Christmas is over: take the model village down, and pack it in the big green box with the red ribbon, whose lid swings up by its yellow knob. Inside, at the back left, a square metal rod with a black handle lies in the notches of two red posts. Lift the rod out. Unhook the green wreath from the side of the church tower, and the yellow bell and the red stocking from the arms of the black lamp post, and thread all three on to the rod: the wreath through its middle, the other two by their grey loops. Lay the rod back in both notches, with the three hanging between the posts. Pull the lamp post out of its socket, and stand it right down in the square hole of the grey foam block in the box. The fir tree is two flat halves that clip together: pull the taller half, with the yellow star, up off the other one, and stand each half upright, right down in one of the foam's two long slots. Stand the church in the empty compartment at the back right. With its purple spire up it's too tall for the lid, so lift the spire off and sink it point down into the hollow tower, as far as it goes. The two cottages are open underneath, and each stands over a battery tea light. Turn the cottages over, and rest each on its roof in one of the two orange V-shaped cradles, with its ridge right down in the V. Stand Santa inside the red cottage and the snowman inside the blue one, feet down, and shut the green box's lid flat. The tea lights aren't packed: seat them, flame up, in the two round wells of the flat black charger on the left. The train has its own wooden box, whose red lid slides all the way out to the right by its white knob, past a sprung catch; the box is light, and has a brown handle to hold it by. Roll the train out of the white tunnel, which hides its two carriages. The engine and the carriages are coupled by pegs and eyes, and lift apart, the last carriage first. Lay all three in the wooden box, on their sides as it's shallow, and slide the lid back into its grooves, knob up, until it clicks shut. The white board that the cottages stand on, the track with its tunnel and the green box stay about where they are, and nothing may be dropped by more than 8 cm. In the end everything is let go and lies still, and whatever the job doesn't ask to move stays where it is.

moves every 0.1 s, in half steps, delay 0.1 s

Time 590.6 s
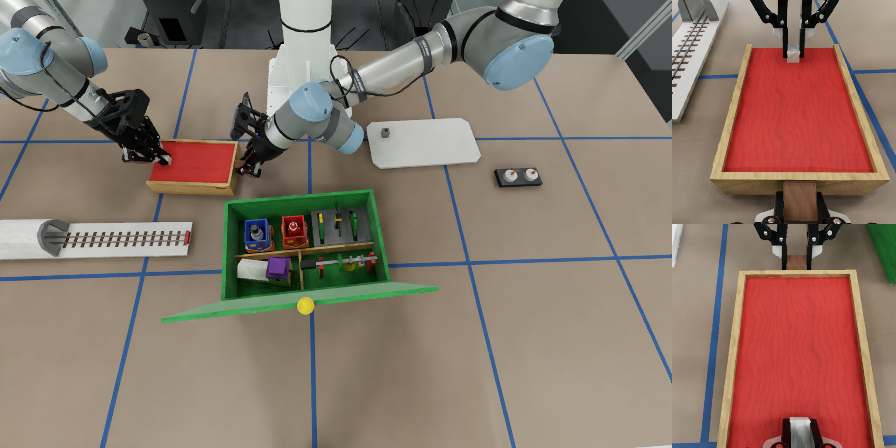C565 R398663367534594499499500400019 L444669368436576501502499600027

R498500500500500500519 L500500500500500500517
R498500500500500500519 L500500500500500500517
R498500500500500500519 L500500500500500500517
R498500500500500500513 L500500500500500500516
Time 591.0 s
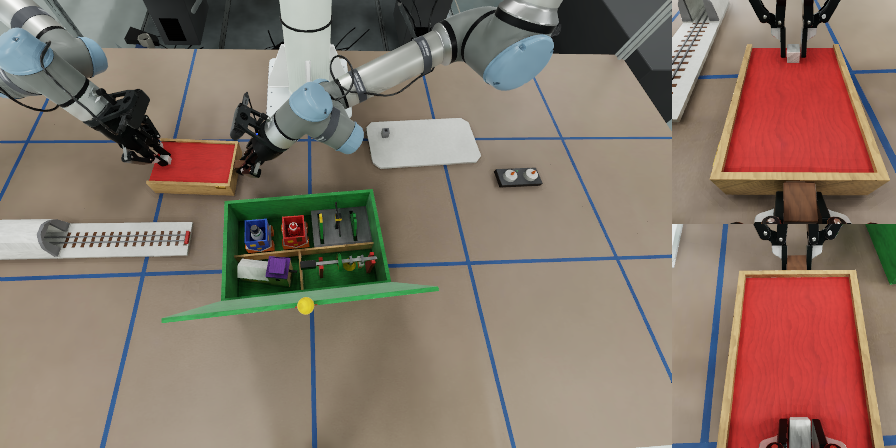C565 R398663367534594499499500400038 L444669368435576501502500600041

hold
hold
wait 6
R492474501 L518480499
R482444499 L536458501
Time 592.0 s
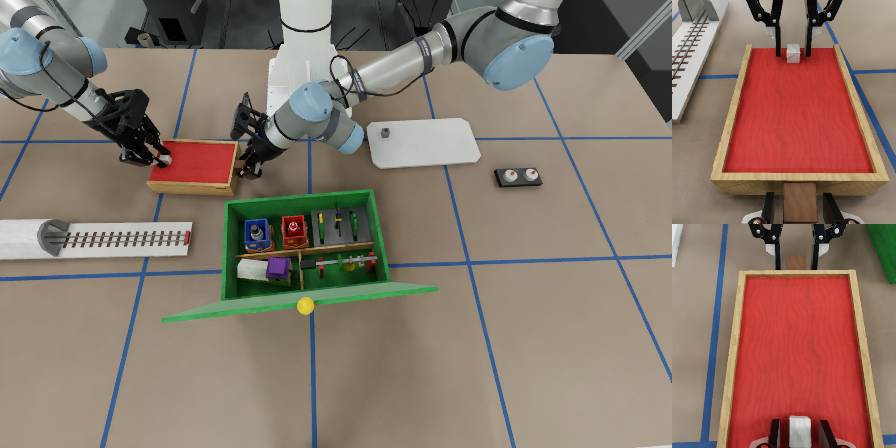C565 R397663367534594499499500400037 L444669368436576501502499600044

R503416472500512500506 L573436499500492498500
R529396444498522500506 L604420497500484498500
R540408438498524498506 L600428496500482498500
R543426441498524498506 L588442496500482498500
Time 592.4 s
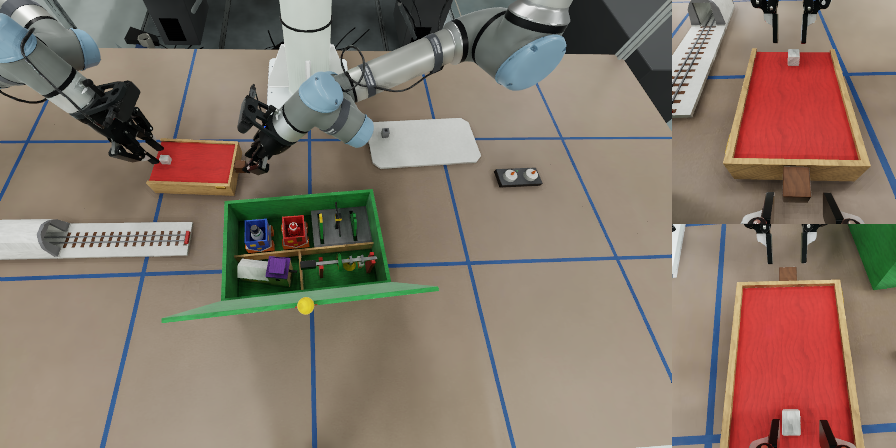C565 R398654363534594497494499400043 L453662368436577499498499600044

R542446449498520498500 L572456497500484498500
R536460458500516498500 L558468496500486498500
R536466462500514498500 L551474497500488498500
R533470463500514500500 L547476497500488498500
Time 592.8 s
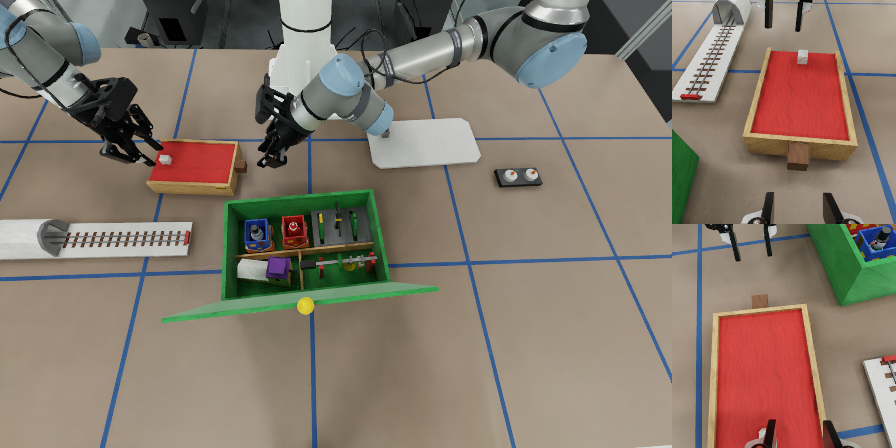C565 R402648357534594494486499401044 L461656368437577495492499600044

R533472465500512500500 L545478496500488498500
R533472465498512500500 L543478496500490498500
R533472465498512500500 L543480496500490500500
R533472465498512498500 L543480498500490500500
